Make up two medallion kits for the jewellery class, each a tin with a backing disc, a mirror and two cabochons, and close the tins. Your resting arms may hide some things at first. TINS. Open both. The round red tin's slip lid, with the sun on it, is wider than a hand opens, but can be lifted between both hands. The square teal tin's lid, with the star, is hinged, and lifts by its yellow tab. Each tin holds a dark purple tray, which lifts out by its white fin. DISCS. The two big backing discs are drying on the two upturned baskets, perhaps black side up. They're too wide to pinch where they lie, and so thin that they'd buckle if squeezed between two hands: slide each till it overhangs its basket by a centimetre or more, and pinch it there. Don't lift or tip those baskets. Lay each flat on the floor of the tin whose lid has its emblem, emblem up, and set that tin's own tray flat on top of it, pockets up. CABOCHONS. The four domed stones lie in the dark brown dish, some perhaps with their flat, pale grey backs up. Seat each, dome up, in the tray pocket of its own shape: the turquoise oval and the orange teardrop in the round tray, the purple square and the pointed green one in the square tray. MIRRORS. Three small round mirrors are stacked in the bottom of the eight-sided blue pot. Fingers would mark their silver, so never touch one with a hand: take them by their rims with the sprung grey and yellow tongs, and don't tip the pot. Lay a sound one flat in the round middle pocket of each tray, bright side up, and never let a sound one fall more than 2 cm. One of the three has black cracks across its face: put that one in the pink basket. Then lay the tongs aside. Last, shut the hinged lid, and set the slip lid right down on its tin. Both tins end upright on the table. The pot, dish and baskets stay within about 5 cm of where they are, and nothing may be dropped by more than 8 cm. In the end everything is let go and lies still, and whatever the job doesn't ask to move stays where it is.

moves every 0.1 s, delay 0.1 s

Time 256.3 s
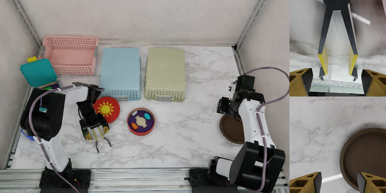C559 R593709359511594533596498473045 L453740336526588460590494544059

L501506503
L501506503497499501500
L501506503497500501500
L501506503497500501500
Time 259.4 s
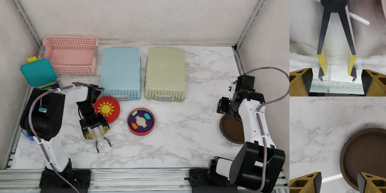C559 R593709359511594533596498473045 L453740337526588460589494544059

L500507502496500501500
L500507501497500501500
L500508501497500501500
L500508501497500501500
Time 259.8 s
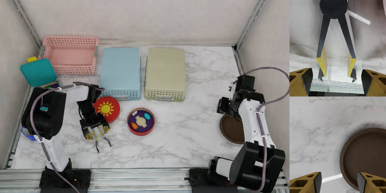C559 R593709359511594533596498473045 L453740337526588459589495545059

L500508501497500501500
L500508501497500501500
L500508501497500501500
L500500501501500500500
L500493501504500499500
L500486501508500498500
L500479501512500497500
L500482502509500497500
L500490502505500498500
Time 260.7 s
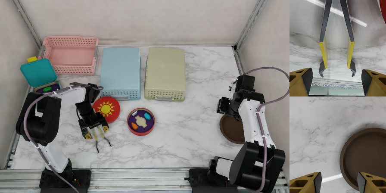C559 R593709359511594533596498473045 L453736337528590466589489544059

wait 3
L501500504
L502499509501500500500
L502502510500500500500
L503505511498500501500
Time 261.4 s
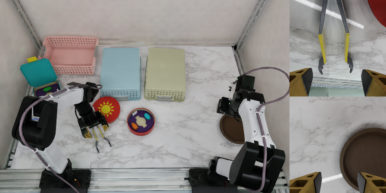C559 R593709359511594533596498473045 L453734338528591469589487544059

L501514506493500502500
L499521500489500503500
L499521496489500503500
L499516497491500502500
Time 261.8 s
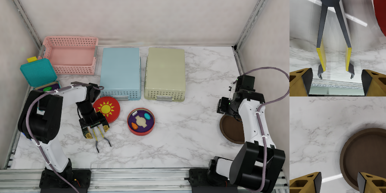C559 R593709359511594533596498473045 L453739337526589462589493544059

L500508502496500501500
L500507502497500501500
L500507502
L500507502497500501500
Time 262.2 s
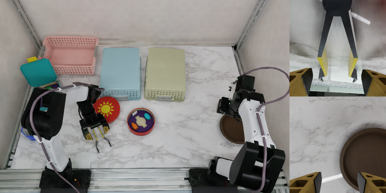C559 R593709359511594533596498473045 L453740336526588459589495545059

L500507502497500501500
L500507502
L500508502
L500508502
L500500502501500500500
L500493502505500499500
L500485502509500498500
L500479502512500497500
L500482503510500497500
L500491502505500499500
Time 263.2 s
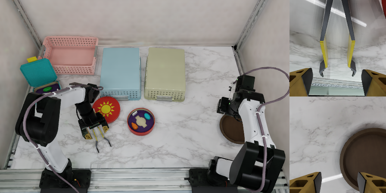C559 R593709359511594533596498473045 L453736337528590467589489544059

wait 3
L501500504501500500500
L502499510
L502502511500500500500
L503505513499500500500
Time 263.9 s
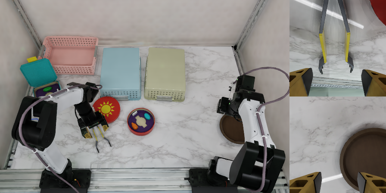C559 R593709359511594533596498473045 L453734338529591469589487544059

L501514507494500502500
L499521500489500503500
L499521498489500503500
L499517499492500502500
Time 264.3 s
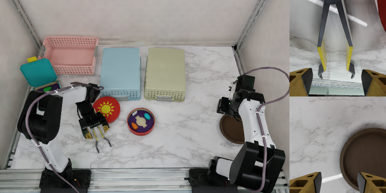C559 R593709359511594533596498473045 L453739337526589462589493544059

L500508503497500501500
L500507502497500501500
L500507502497500501500
L500507502497500501500
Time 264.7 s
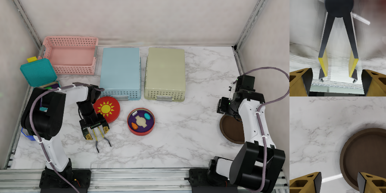C559 R593709359511594533596498473045 L453740336526588460589494545059

L500507502
L500507502
L500507502
L500507502
L500503502499500500533
L500499502501500499533
L498497500502499499518
L495496499502498499500
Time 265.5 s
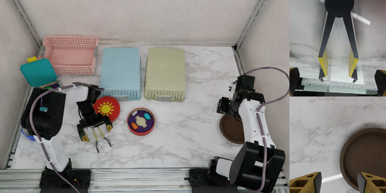C559 R593709359511594533596498473045 L453740336526588460589494545091

L488496496501495500500
L483496494500492500500
L487497496501494500500
L494497499501497500500
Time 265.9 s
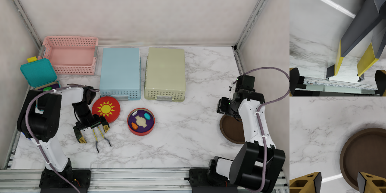C559 R593709359511594533596498473045 L449740335528588461586495551092

L499502502499500500500
L500507502497500501500
L501510502495501501500
L501513502493501501500
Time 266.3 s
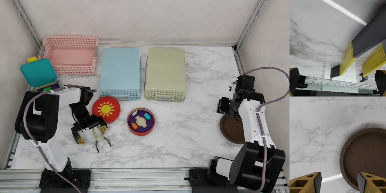C559 R593709359511594533596498473045 L448740334529587460585496552092

L501509504495501501500
L501504506
L500504505
L499504505
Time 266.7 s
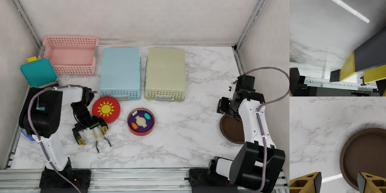C559 R593709359511594533596498473045 L448742333529585456585498553092

L499504505
L499504504
L498505503
L498505503
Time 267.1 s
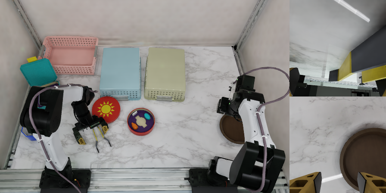C559 R593709359511594533596498473045 L449742334530584455585498553092

L498505503
L498505503
L498505503
L498504503503503501500
L498504503505506501500
L498504503506507501493
L498504503506508500493
L498503502506507501482
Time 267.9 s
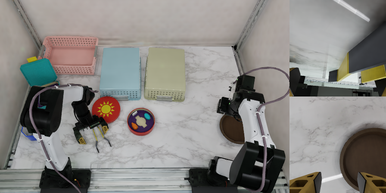C559 R593709359511594533596498473045 L449742334530585456586497551088

L496503501505506502486
L495502499504505503492
L493502498503504504500
L493502498503504504500
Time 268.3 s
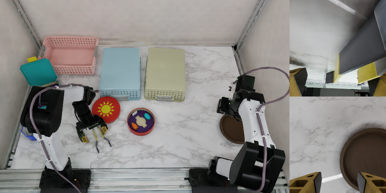C559 R593709359511594533596498473045 L450742335531585457587494549072

L493502499503504504500
L493502499503504504486
L493502498503504504486
L494502498502504503492
L494502498502503503500
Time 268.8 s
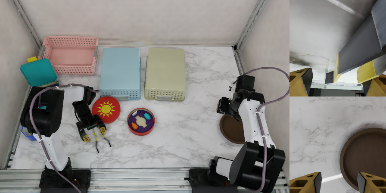C559 R593709359511594533596498473045 L450742335530585457587494549059

L494502498502503503500
L494502498502503503500
L494502498502503503487
L494502498502503503487
L494502498502503503493
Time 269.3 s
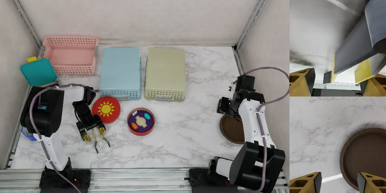C559 R593709359511594533596498473045 L450742335530585457587494549050

L494502498502503503500
L494502498502503503500
L494502498502503503500
L494502498502503503491
L494502498502503503491
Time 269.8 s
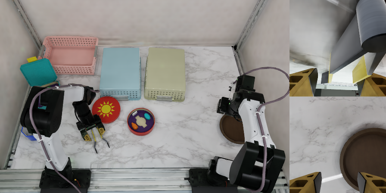C559 R593709359511594533596498473045 L450742335530585457587494548045

L494502498502503503495
L495502497501503503500
L494502497501503503500
L495502498501502503500
L495502498501502503490
L495502497501502503490
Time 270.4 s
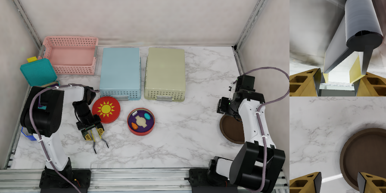C559 R593709359511594533596498473045 L450742335529586457587494548037

L495502497501502503494
L495502497501502502500
L495502497501502502500
L495501497501502502500
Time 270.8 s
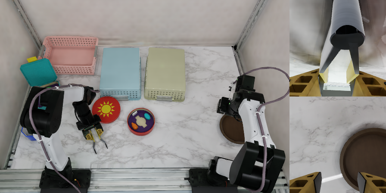C559 R593709359511594533596498473045 L450742335529586458588494548030

L495501497
L495502498
L496502498
L496501498
L496501498
L496501498
L496502498
L496501498
L496496498503501501500
L496489498507501501500
L497478498513502499500
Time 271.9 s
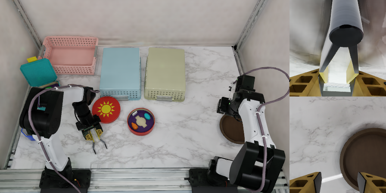C559 R593709359511594533596498473045 L449742335527587459588494547030

L500467499518501496500
L492459494522499493500
L483456486523497492500
L474456476522496494500
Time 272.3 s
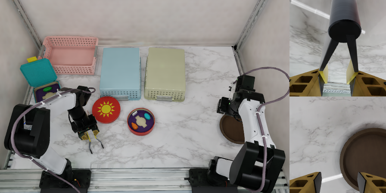C559 R593709359511594533596498473045 L445734334527594478589484543030

L469456469520496496500
L468455465520498500500
L468456464520499503500
L466455473523499509500
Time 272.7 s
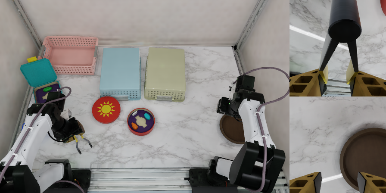C559 R593709359511594533596498473045 L433719331527596511585471543030

L464455481526499513500
L457454496528497519500
L450452510529495524500
L448457520527494526500
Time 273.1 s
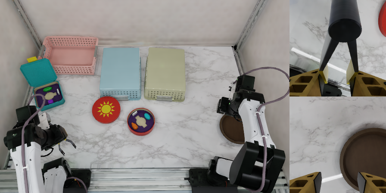C559 R593709359511594533596498473045 L418707326508591540585473545030

L447463529526492526500
L450466535526494525500
L454471537524495523500
L458476535521496521500
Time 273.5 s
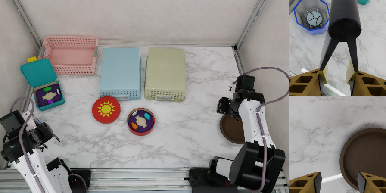C559 R593709359511594533596498473045 L403701330483583554584484552030

L460475534521496520500
L461472533521496520500
L461469533521495521500
L463468532521496521500
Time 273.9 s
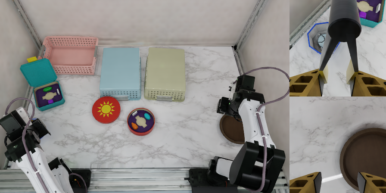C559 R593709359511594533596498473045 L393701336469574559583491555030

L464468531521496520500
L466469529521496519500
L468469529520496518500
L471475526517496516500
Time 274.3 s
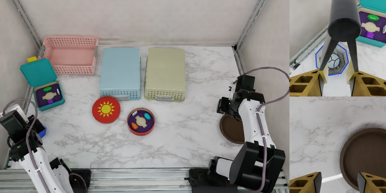C559 R593709359511594533596498473045 L384701341456563564581497559030

L473481524515497513500
L482486518512498509500
L490488514510500506500
L494482513510502505500
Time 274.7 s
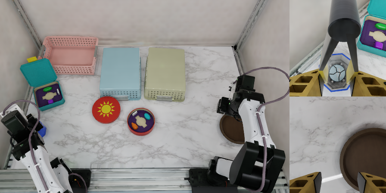C559 R593709359511594533596498473045 L379705343450559563578500562030

L494478512510502505500
L495476513510502505500
L496476513510502505500
L496477513510502504500
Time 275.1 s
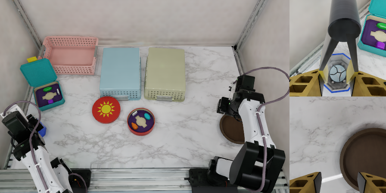C559 R593709359511594533596498473045 L378705343449559563578500563030

L495477512510502504500
L496478512509502504500
L497481510508502503500
L499485508506502502500
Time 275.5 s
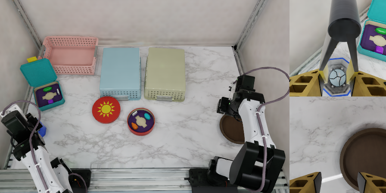C559 R593709359511594533596498473045 L377703345448555565578500563030

L500488506504502501500
L500491503503501501500
L500493502
L499495501
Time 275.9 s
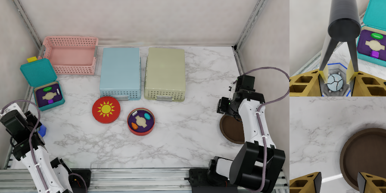C559 R593709359511594533596498473045 L378700346448552568579499561030

L499497500
hold
hold
hold
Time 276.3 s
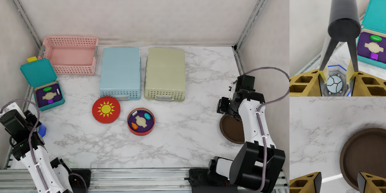C559 R593709359511594533596498473045 L377699347448551569579498561030

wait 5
L499507500
L498513500
L496519500501499501500
L497527500
L499536500
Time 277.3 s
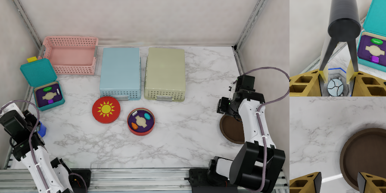C559 R593709359511594533596498473045 L376700347446548569578498562030

L500537501
L501538501
L501538500
L501532500
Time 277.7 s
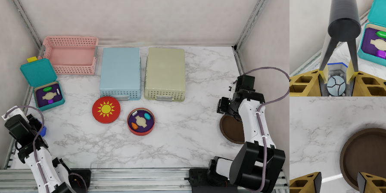C559 R593709359511594533596498473045 L376709347447550568578498562030

L501525500
L501518501
L502516500
L503514499
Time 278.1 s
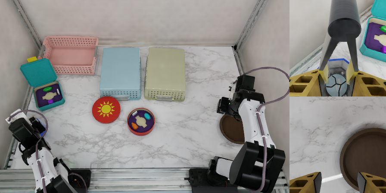C559 R593709359511594533596498473045 L375715347446549569578498563030

L504513498
L504512498
L505514497
L505515496497501499500
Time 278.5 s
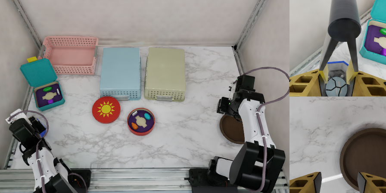C559 R593709359511594533596498473045 L375715348445547569578498563030

L505514497497501499500
L503508498
L501503500
hold
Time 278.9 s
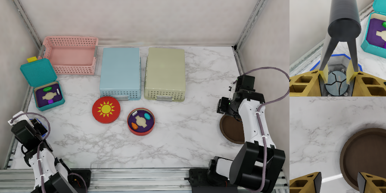C559 R593709359511594533596498473045 L376718346446549568578498563030

hold
hold
hold
hold
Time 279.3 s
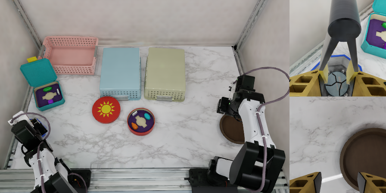C559 R593709359511594533596498473045 L375718347446549569578498562030

hold
L501496498502500502500
L502492497505500504500
L502495497503500502500
L500495500501500501500
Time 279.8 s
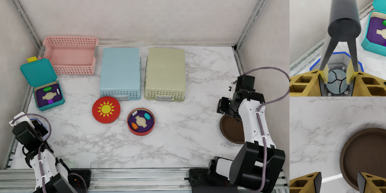C559 R593709359511594533596498473045 L376719346446548569578499562030

L498499502499500499500
L498501503498500498500
L497498503
L496493503
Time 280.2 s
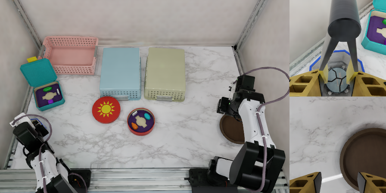C559 R593709359511594533596498473045 L376720346446549569578499562030

L496492503
L497492503
L497492503
L497492503
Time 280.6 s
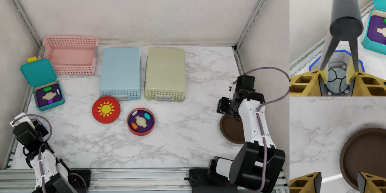C559 R593709359511594533596498473045 L376720346446549568578499562030

L497492503
L498493502
L499497501
hold
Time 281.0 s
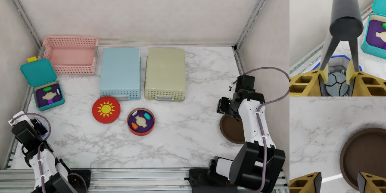C559 R593709359511594533596498473045 L375718347446548569578499562030

L502503499
L501502498
L501502498
L501502499
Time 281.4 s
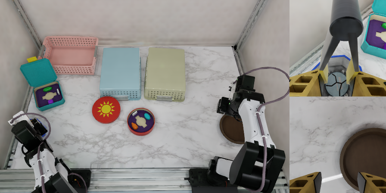C559 R593709359511594533596498473045 L376718346446548569578499562030

hold
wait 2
L501495498503500502500
L503490497506500505500
L502494498504500503500
